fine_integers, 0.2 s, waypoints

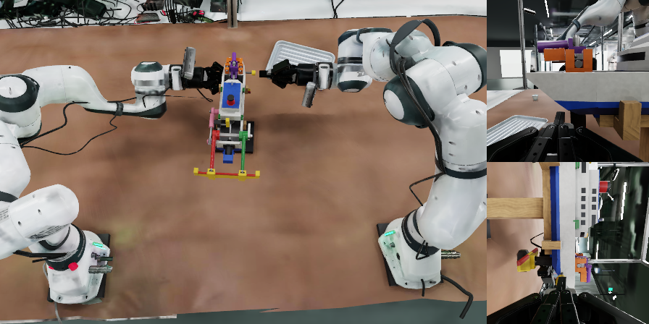R 524 -82 229, 7 100 0, -1 0 100, 0. L 546 10 182, -9 -100 4, -100 9 -1, 0. Camera -271 20 1221, 43 -2 -90, -4 -100 0
52432,-8244,22869,616,21855,21809,0,54617,952,18179,11148,-12243,11663,0

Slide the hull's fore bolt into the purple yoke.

52945,-7828,22449,942,21681,21913,8,53548,1448,17600,11400,-12534,11371,19
